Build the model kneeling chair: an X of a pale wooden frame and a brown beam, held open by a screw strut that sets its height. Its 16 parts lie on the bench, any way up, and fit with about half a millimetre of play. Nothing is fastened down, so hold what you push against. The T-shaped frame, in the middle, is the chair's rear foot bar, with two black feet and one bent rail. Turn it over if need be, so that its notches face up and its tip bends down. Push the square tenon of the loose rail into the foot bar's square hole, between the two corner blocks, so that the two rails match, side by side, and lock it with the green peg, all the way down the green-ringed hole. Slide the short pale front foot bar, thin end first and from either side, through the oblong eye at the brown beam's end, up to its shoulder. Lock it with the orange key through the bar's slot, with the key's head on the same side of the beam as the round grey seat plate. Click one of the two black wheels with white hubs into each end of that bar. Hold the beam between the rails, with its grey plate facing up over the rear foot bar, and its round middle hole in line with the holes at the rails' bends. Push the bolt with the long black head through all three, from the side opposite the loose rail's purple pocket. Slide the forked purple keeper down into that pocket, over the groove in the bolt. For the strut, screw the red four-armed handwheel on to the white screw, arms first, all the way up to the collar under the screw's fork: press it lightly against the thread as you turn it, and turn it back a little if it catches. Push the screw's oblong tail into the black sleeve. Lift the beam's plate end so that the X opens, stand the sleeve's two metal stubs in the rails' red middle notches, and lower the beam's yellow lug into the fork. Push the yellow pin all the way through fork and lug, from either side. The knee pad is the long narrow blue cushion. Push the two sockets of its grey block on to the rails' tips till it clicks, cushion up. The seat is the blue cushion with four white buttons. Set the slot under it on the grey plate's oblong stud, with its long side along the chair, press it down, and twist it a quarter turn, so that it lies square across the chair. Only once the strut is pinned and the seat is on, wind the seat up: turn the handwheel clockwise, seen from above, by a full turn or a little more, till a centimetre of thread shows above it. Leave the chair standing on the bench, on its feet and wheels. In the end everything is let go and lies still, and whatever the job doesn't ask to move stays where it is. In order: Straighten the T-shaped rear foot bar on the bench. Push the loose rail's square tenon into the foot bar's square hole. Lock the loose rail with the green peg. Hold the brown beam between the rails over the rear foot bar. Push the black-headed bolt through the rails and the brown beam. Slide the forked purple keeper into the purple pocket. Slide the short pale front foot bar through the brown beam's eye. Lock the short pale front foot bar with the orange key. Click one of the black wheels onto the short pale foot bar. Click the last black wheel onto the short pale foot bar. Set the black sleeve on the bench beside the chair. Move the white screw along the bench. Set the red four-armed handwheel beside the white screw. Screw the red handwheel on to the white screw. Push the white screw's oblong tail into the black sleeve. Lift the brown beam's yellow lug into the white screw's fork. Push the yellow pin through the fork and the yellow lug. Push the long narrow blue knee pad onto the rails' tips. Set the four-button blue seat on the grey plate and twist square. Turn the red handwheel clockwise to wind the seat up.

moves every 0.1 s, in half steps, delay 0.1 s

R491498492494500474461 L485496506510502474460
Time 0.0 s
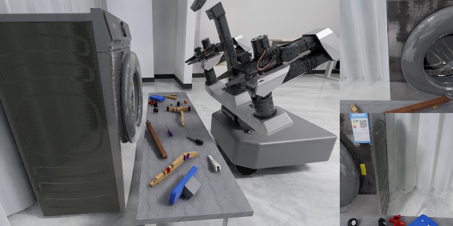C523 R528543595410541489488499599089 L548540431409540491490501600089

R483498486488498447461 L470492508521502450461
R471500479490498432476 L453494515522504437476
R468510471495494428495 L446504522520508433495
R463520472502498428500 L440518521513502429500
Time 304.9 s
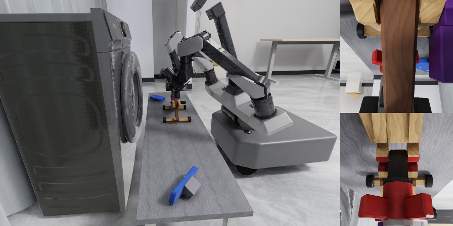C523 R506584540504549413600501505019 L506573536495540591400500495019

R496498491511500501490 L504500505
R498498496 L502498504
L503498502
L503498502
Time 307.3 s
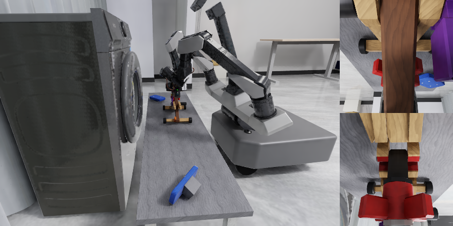C523 R506584539504550413600501506019 L507577537496553585400500495019

R502504501 L499506502
R502504501 L499506502
L499506502
L499506502
L498506503
L498504503
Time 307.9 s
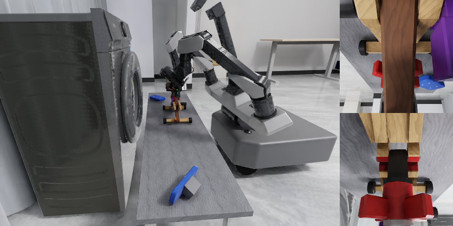C523 R506584539504550413600501505019 L507577537496553585400500495019

L499502502
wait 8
R500502500500500500519
R500502500500500500519
R503500499498500499515
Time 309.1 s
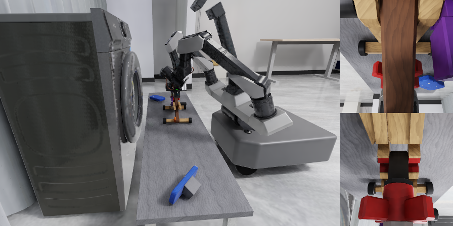C523 R507585540504551414600500505035 L507577538496553585400499496019

R501496498 L498502495
R498496499 L496502495
L496502495
L498502496
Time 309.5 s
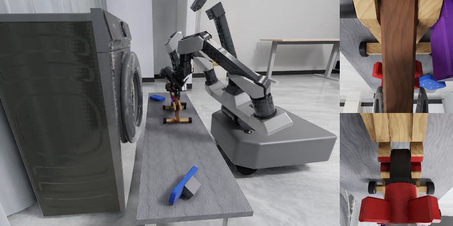C523 R506585539504550414600502505037 L507577538496553585400499496019

L498500496
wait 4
R498484524
R495468550
R467484571511502513500
R447508578520502525500
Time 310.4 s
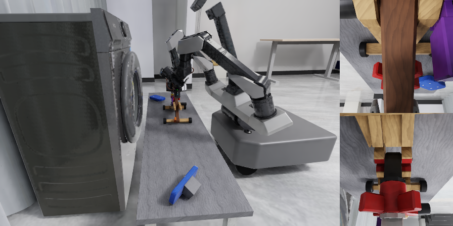C523 R506582547505552415600504507037 L507577537496553585400500496019

R436534588528500527495
R436552597535498527495
R439554608536494525500
R450550612537490521500
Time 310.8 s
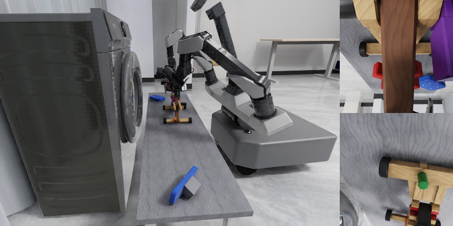C523 R495589563496567426597521513034 L507577537496553585400500496019

R460544620539488517500
R468536622537486516500
R479528626534482510500
R487524628534480505500
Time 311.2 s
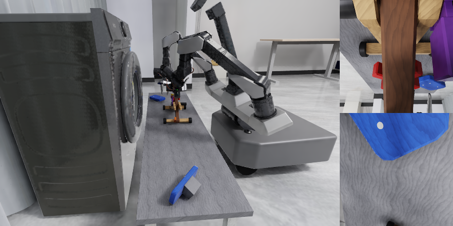C523 R488597587493584446590528532033 L507577537496553585400500496019

R497518631533480503500
R508512631531476499500
R521502629526476494500
R527496628523474492500
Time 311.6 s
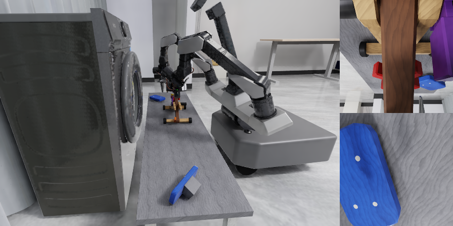C523 R490600615502595468580518558033 L507577537496553585400500496019

R537488625520472489500
R546482622518472485500
R545496599512478486500
R540512580507484488500
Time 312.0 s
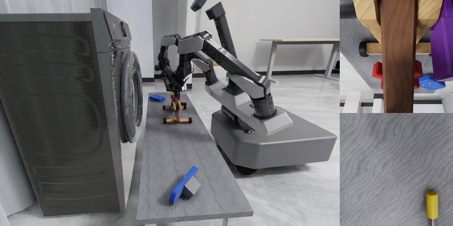C523 R498598639515597483566504575033 L507577537496553585400500496019

R527514541503492490500
R510508515
hold
hold
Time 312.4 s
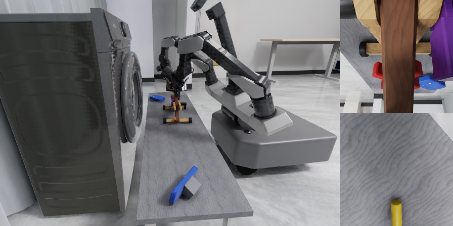C523 R501600644519597484563500577033 L507577537496553585400500496019

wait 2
R503524495
R506544490
R510552487
R511546488498498499500
R509536492
